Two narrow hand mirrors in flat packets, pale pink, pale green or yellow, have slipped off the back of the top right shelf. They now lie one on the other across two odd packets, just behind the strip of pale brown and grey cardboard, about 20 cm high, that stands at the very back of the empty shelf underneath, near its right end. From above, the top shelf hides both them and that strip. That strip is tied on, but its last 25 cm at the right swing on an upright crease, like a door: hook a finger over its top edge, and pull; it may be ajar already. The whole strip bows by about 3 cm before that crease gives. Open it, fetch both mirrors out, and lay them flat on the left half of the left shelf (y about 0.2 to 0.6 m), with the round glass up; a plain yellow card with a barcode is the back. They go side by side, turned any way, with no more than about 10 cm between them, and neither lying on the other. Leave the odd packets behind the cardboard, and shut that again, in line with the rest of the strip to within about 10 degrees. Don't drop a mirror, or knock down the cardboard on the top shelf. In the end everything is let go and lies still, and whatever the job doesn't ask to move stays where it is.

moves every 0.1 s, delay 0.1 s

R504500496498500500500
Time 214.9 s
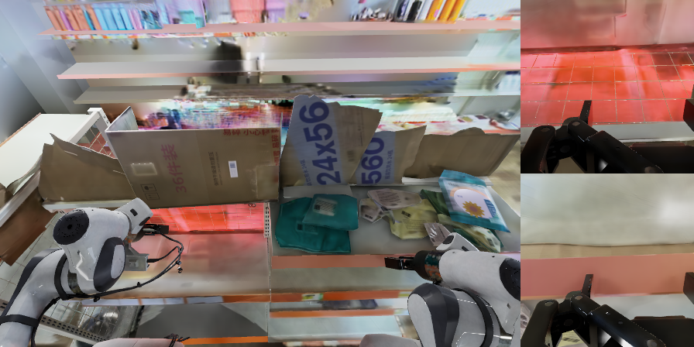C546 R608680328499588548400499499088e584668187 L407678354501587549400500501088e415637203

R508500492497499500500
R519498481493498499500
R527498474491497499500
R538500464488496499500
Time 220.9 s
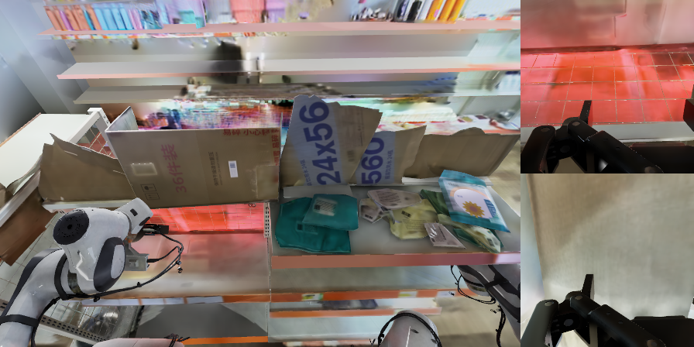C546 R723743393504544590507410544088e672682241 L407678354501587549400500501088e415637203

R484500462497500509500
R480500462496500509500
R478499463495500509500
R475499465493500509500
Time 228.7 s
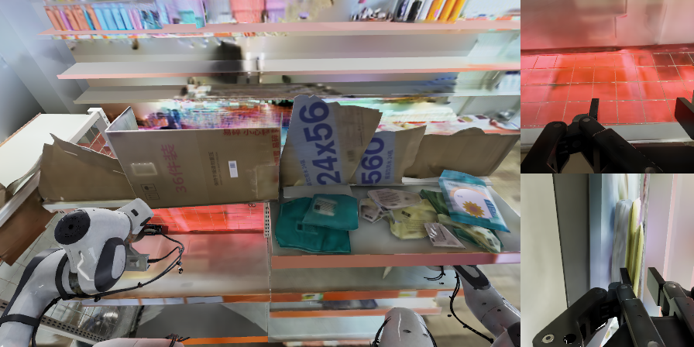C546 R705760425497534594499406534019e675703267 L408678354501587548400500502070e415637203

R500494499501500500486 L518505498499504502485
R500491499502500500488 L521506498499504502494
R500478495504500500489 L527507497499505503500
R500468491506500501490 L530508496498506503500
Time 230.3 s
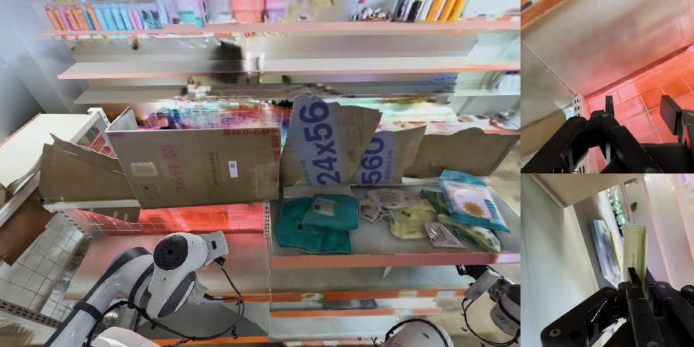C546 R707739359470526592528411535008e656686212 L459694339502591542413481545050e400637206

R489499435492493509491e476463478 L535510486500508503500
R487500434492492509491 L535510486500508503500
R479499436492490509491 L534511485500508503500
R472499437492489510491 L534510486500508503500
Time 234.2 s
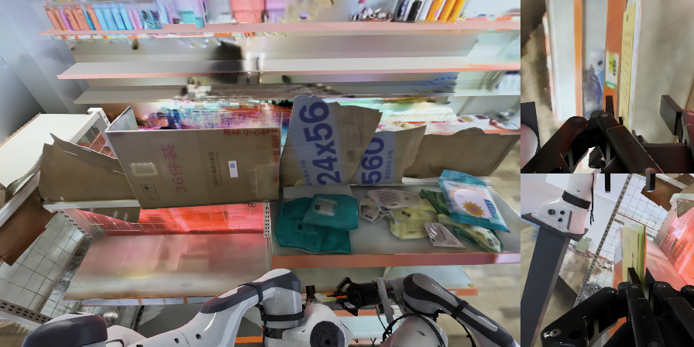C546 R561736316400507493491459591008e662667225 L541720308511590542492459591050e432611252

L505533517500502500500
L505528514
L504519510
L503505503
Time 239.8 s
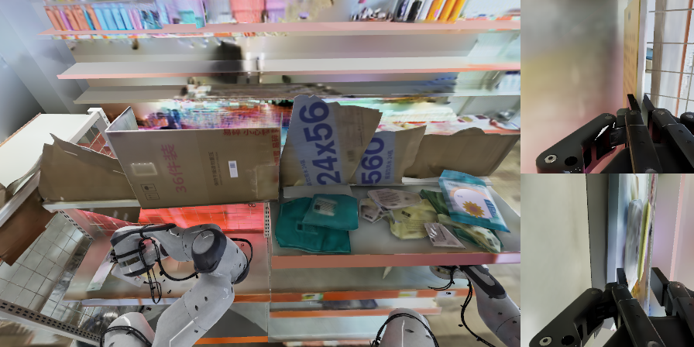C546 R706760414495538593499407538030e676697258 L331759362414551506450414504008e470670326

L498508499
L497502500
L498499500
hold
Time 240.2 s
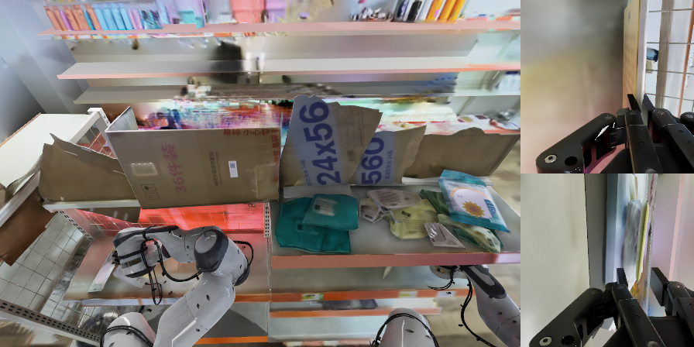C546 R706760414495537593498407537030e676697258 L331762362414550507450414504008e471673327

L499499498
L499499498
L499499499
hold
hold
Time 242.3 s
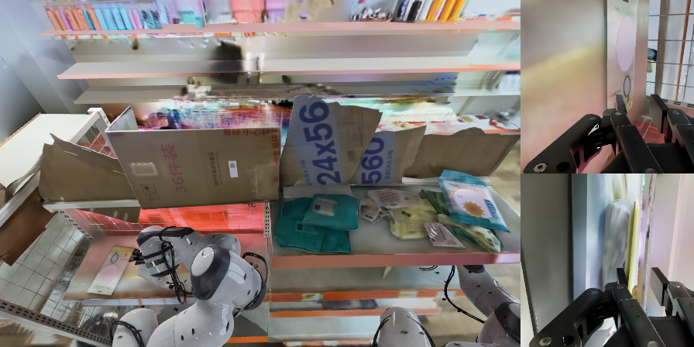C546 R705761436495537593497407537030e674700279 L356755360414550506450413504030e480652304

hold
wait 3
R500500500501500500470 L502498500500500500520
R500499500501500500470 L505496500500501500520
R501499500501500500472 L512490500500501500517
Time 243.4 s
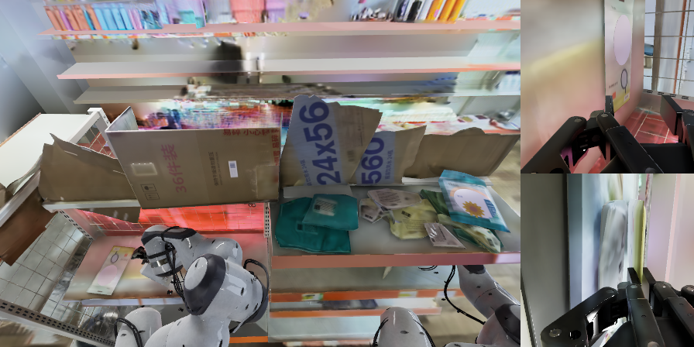C546 R705759436495535594498406535009e674701277 L364750360414550508450414505050e480643293

R500467493509500501491 L544486495499505499500
R500468480509500501491 L546490494499507499500
R500474471506500500491 L547492494500507499500
R505481458504497502491e503495453 L547495493500507499500
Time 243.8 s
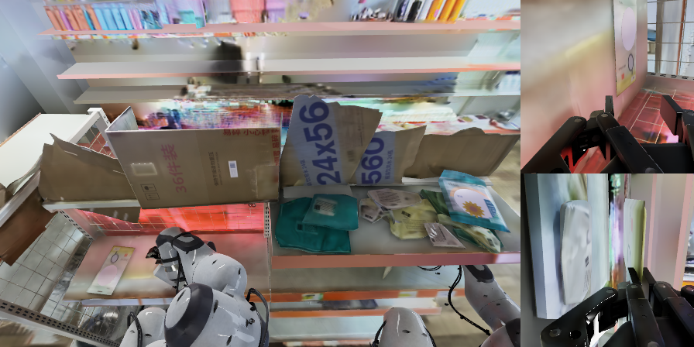C546 R705747431495525597499403525008e675703268 L383745358416552516449414510050e478634273

R510484449503495504491 L547496493500507498500
R516489438502494507491 L546498493499508498500
R516490434502495510491 L545499493499508498500
R513496434501495512491 L546500493499508498500
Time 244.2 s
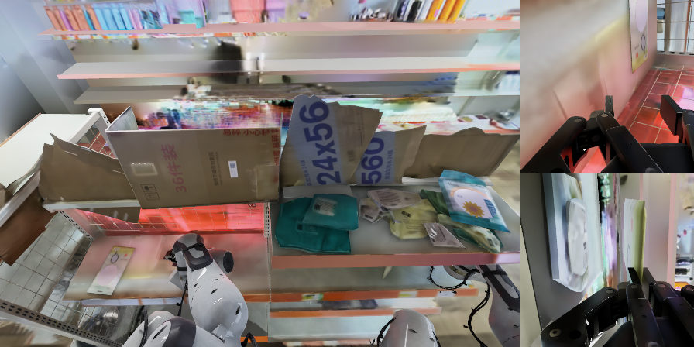C546 R710741405487520597507402521008e672700244 L405744355420554527449416518050e472629254

R513497435500495512491e486482451 L546500492499508497500
R510500435497495512491e486470458 L545500492499509497500
R507501435495495511491 L545500491499509498500
R503503435493494510491 L546500491499509498500e478490483
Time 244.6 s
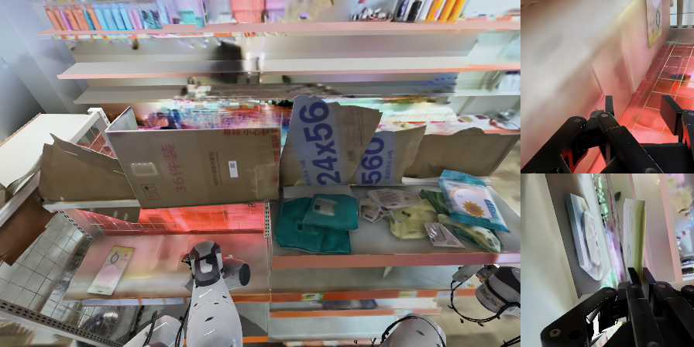C546 R714740381479518596521405523008e666695226 L422744352425556536449417524050e465626245

R500507433493494510491 L547499491498509497500e478490487
R494507433492493509491 L546498491498509496500
R490504434491493508492e480464478 L544498490498509497500
R483505436490491508492e480464482 L545497488498509497500
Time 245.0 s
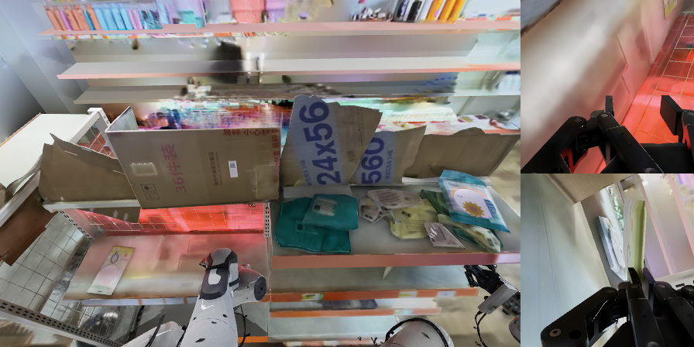C546 R713742353468524592531411534008e657683213 L442744348434560545450420533050e457623239

R478504437490490508492 L546496488498509497500
R469503442491488509492 L544495488497509496500
R462505444491487509492 L544494487497509496500
R452502452491485509492 L543492486497509496500
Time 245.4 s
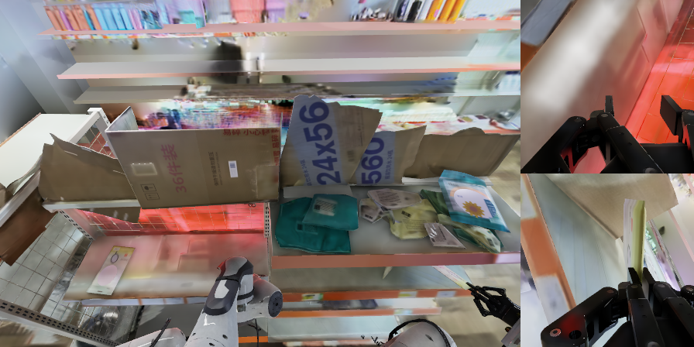C546 R698744325448530580536422552008e648670206 L464742342445565552452424544050e450621234

R448500458491485508492 L543490486497509497500
R441500468492484508492 L543489484496510496500
R438500473493485508492 L543489484495510496500
R435500481493485507492 L541488483495510496500
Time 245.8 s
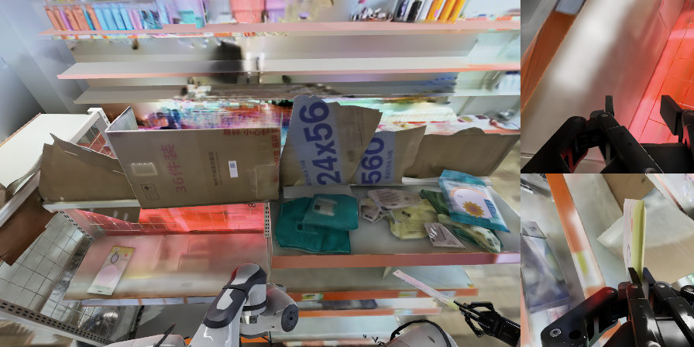C546 R677743312430529565532431566008e643662205 L480738337455570556455428553050e444619233

R435500485493485507492 L540487483496509496500
R434499492494486507492e493492499 L540485482495509496500
R434499497495487507492e495496499 L540484481494510496500
R433500501495488506492 L540483481494510496500
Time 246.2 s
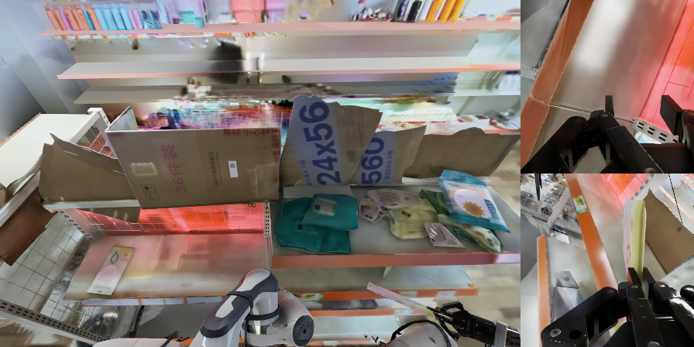C546 R649742308414525545523440576008e640657206 L498732329468575557460434564050e438617233

R433500502495488506492 L539483480494510496500
R435500506495488505492 L538483479494510497500
R435500508495488505492 L539483480493510497500
R435501508495489504492 L538482480493511497500
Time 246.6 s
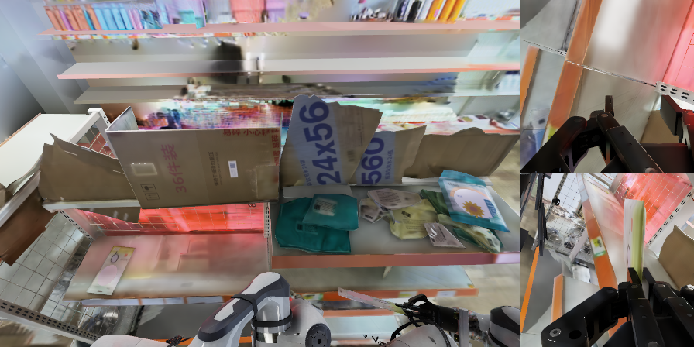C546 R620741311406518528514446583008e642655207 L514725321481581555467442574050e434616235

R435500507495490504492 L538482479493511497500
R435499506495490504492 L536482478493511498500
R435498506495490504492 L537482479492511498500
R435496506495490504492 L533484482492510499500
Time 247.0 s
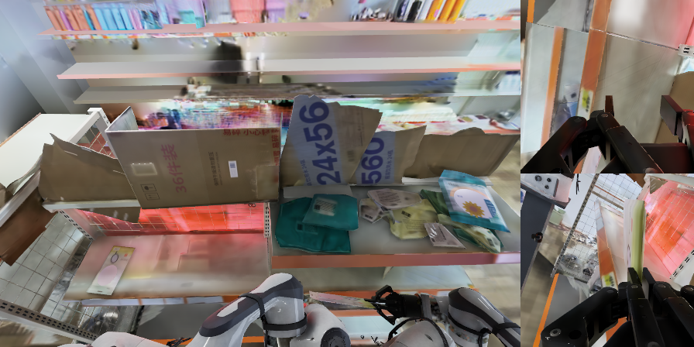C546 R593740314401512511504452588008e649656214 L530718311493587549478450584050e432614240

R435494505495490503492 L528486484494509499500
R446494502495492502492 L521490486495507499500
R455494500496493501492e520514522 L517492488496506499500
R472496499497496501492e512512513 L510496493497504500500
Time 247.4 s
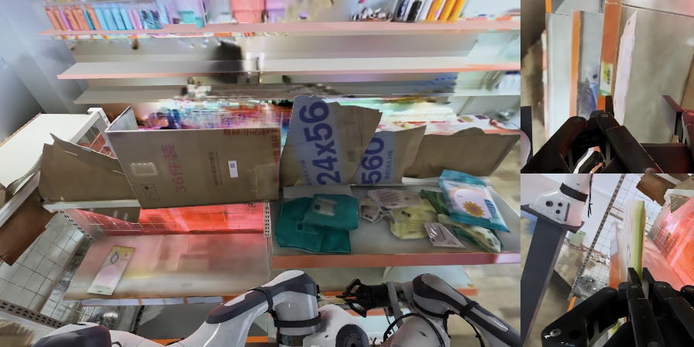C546 R567737316400508496493457590008e659660224 L541712305500590543488457590050e433612245

R482497499 L507497495498502500500
R495501500 L503499497
L502499498
R501502500
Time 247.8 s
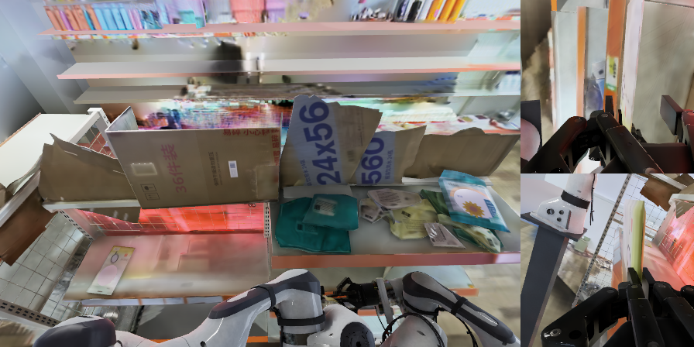C546 R561735316400507494492459591008e662663227 L543711304501591541490459591050e434612247

hold
hold
hold
hold
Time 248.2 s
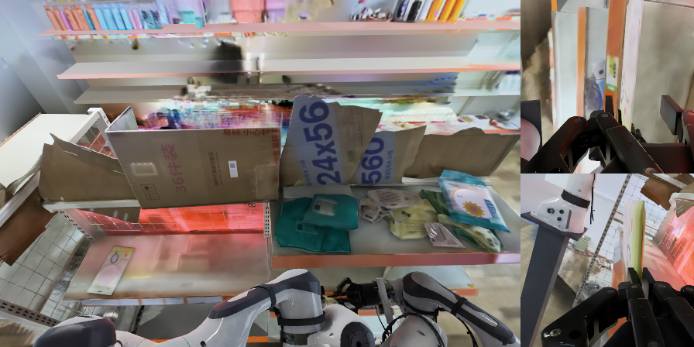C546 R561736316400507494491459591008e662663227 L543711304501591541490460591050e434611248

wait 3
L500506503500501501500
L500512506500502501500
L500525512500503501500
L500533516500503500500
L501529513
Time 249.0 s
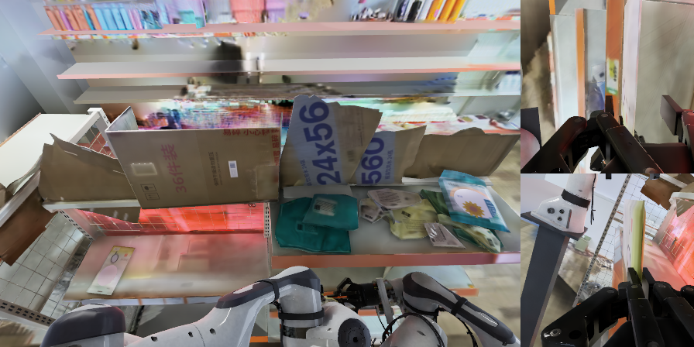C546 R561736316400507494491459591008e662663227 L543720308500591541495459591050e436611254

L502519509
L501506503
L500502499
hold
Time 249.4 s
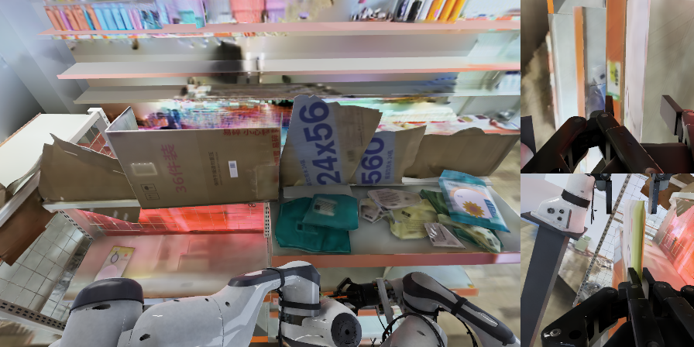C546 R561736316400507494491459591008e662663227 L543724310501591540495460591050e439611262

hold
L500501500500500500460
L500501501500500500460
L500501501500500500460
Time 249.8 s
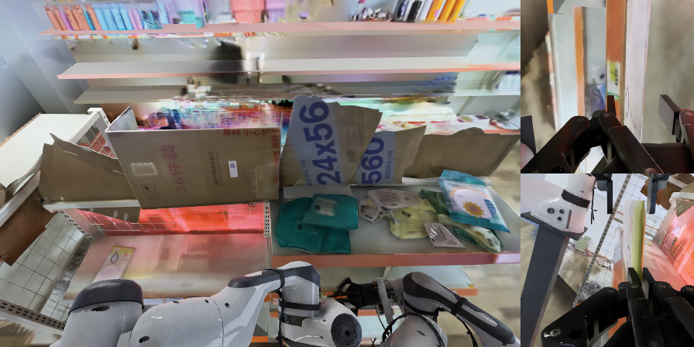C546 R561736316400507494491459591008e662663227 L543724310501591541495459591042e439611261

L500501500500500500462
L501501500500500500472
L500501500500500500482
L500500500500500500491
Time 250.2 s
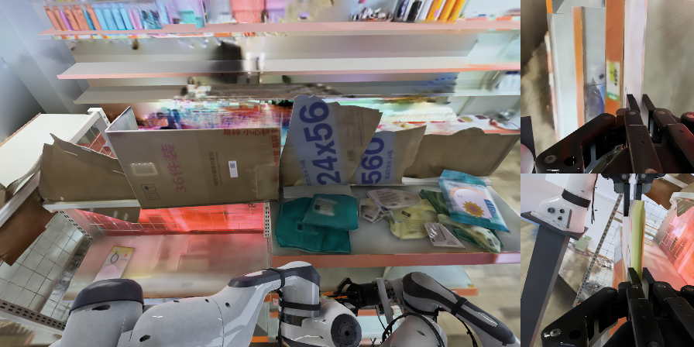C546 R561736316400507494491459591008e662663227 L543725310501591541495459591009e439611262

L500500499500500500492
L500500499500500500492
R500499500500499501540
R501499500500499501540
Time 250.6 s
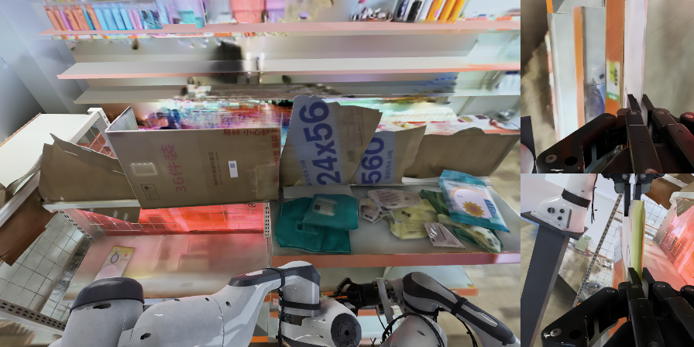C546 R561736316400507494491459591008e662663227 L544725310501591541495459591008e439611261

R504499501500500500540 L494500499
R508502501500501499540 L487499501
R517501501499501499540 L471498501501499500493
R525500502499501500540 L459498500502498500493
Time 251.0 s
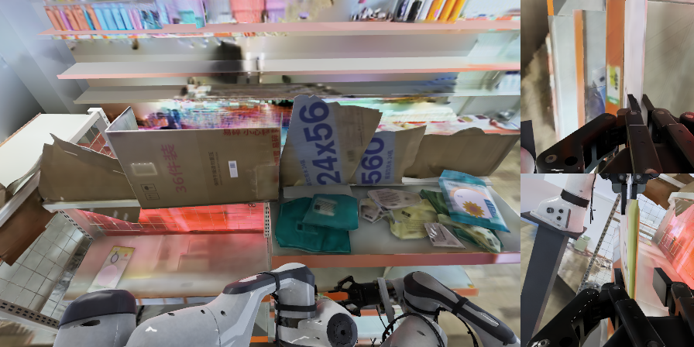C546 R563736317400507495492460591044e661663225 L538725310500591541494459591008e435612252

R536502506499505499540 L445501506503495500493
R540503509498509498534 L438506510505493500493
R541505512497515496525 L437513519507488501493
R540505514495518496517 L440516523509485501493
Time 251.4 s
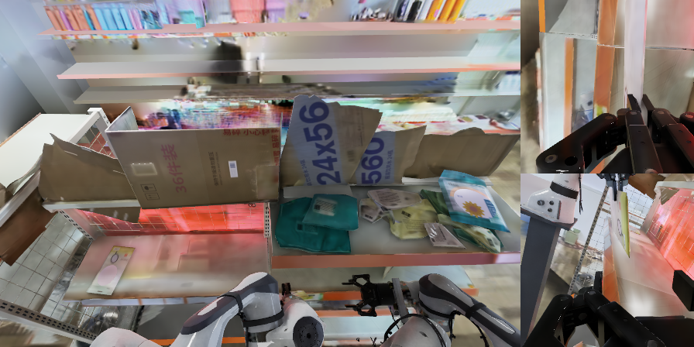C546 R577737320401509505501462593075e656661220 L517726314495589546486454588008e428614236

R535507516494521496508 L445520530511481503493
R532508516494522496500 L448522535512480504493
R532509516494523496500 L450523536511480506493
R534509515493522497500 L450522535510480506493
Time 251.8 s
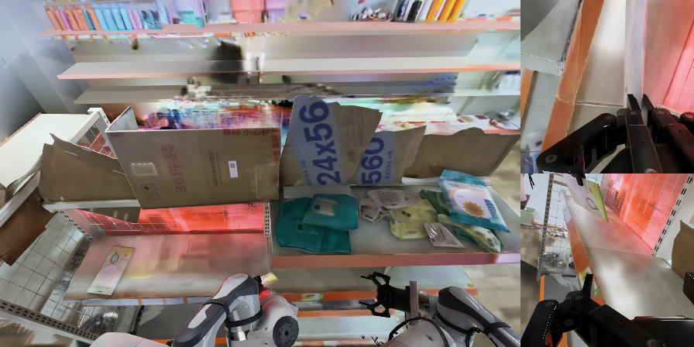C546 R593741327408516535529470591087e645656210 L493735327477580555465441573008e431619227

R540510516493521497500 L446519532508481506493
R544511517493521497500 L444517530507483506493e536506514
R546510517493519498500 L442514527505484506493
R545508517494517498500 L442512525505485506493
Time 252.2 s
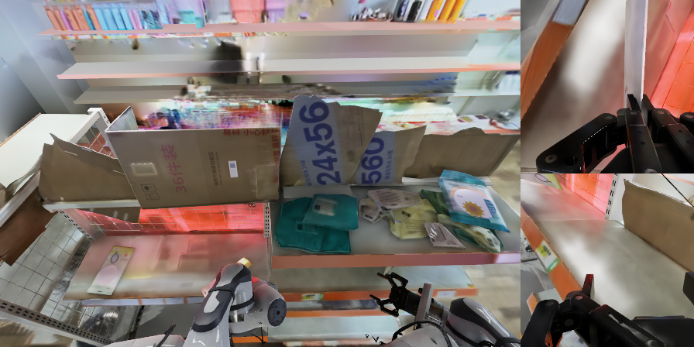C546 R612745333424524560556477580087e637654205 L469742340455571553453430553008e447622230

R546507521495515498500 L440510521504485505493
R545507524495514499500 L438507520504486504493
R538506527496512499500 L437505517502486504493
R534506530496511499500 L437503516502486504493
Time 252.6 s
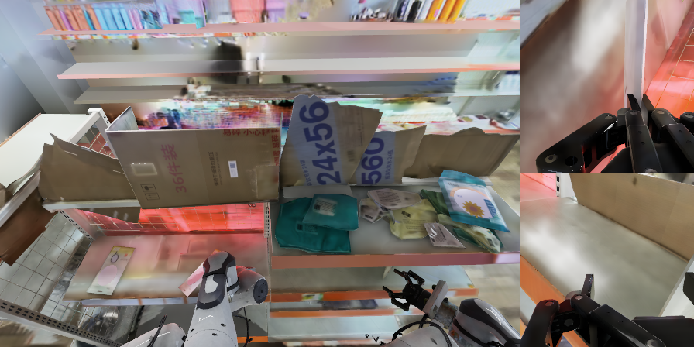C546 R631748341440530574572482567087e639657204 L443746350438565545447424538008e459625237

R521504533497510499500 L437500514502486505493
R513503533498509499500 L437498513502487505493
R502502530499507499500 L436498510502486505493
R496501526499505499500 L435498510502486505493
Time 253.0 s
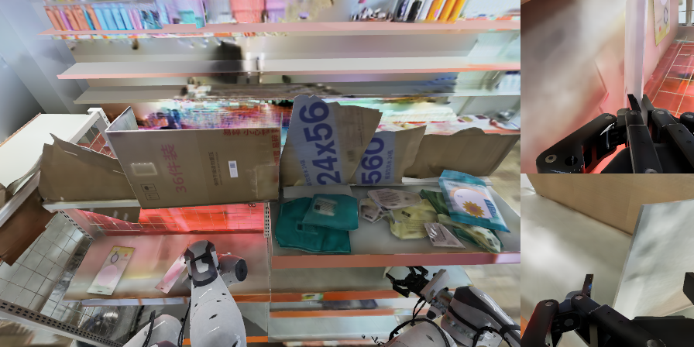C546 R639750355452534581582484556087e648663209 L412745356424559529446419522008e471629252

R494500517500503500500 L435500510501486505493
R497500511 L436501510501486505493e516514559
R500499504 L438509508501487504493
L441514508501489504493
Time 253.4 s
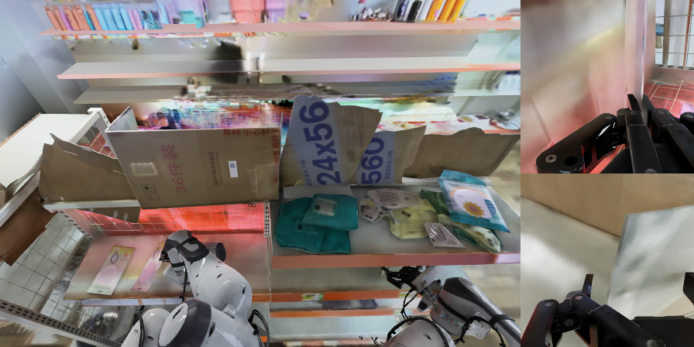C546 R638750360454534582583484553087e653667212 L385746359416553513448415509008e479636273

L455522506501492503493
L469527506500495502493
L487525504
L494521503
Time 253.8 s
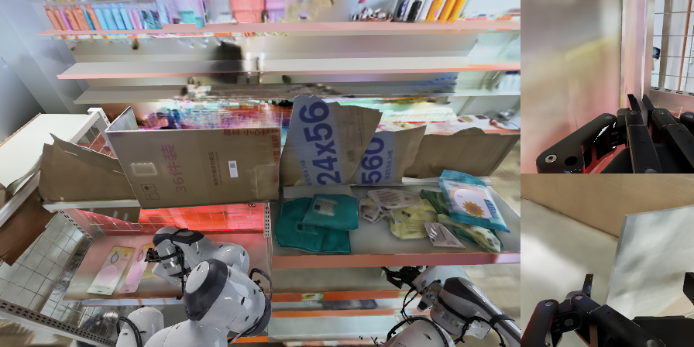C546 R638750360454534582583484553087e653667212 L371755361414551506450414504008e482645292

L500516502
L501514501
L500507502
L499502502
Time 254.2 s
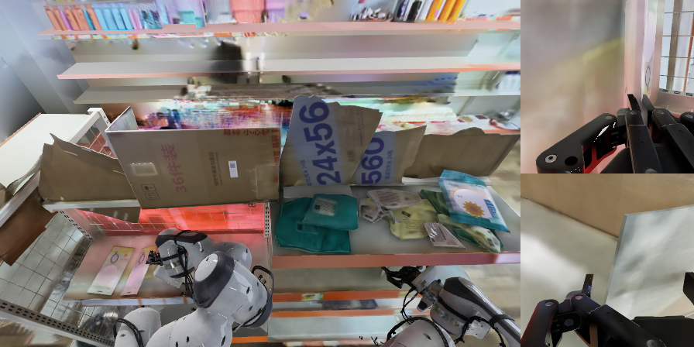C546 R638750360454534582583484553087e653667212 L370761361414550506450413504008e483650297

hold
hold
hold
R503500499500501500500 L503504500500500500523
R506500498 L505508500500500500523
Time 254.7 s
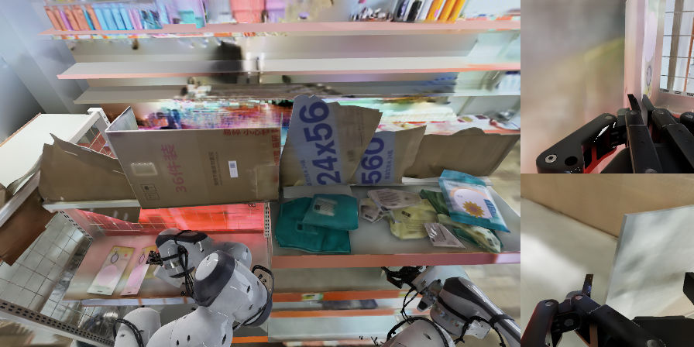C546 R638750360454534582583484553087e652667212 L370761361414550506450414504009e484651298

R515500495500502500500 L512512500500500500522
R521500492500503500500 L517513500500500501512
R531499489501504501500 L527508499
R536499487502504501500 L535503498
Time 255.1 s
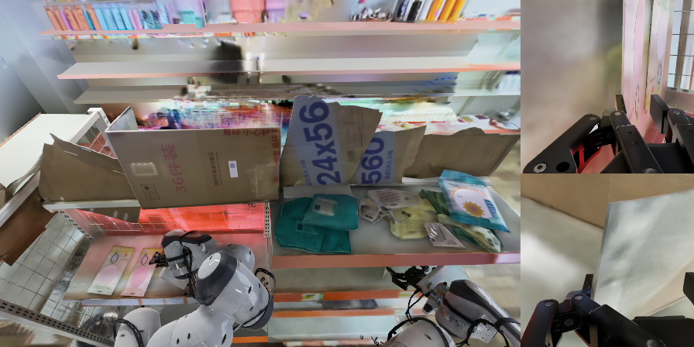C546 R645751358457534584585483550087e651666210 L376766361414550506450414504030e484651296

R547499486502505501500 L536492498
R552501485502505501500 L532487498
R557501487502506501500 L525478498
R558501490502506502500 L522473498
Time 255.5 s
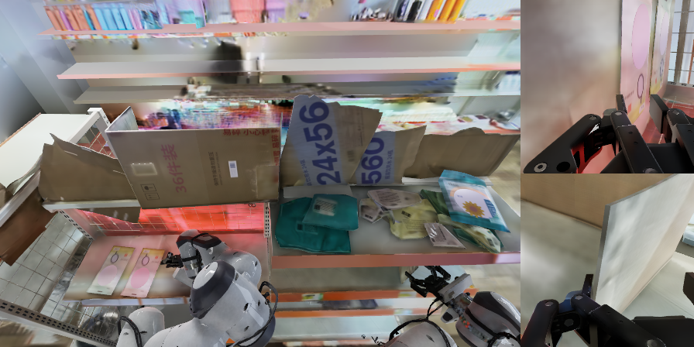C546 R668751351465532588589483541087e648667207 L391762360414550506450413504030e483644286

R559500497502507502500 L515477498
R559501502502507501500 L509485497
R558502510502507501500 L501494499
R556503513502506502500 L500498499
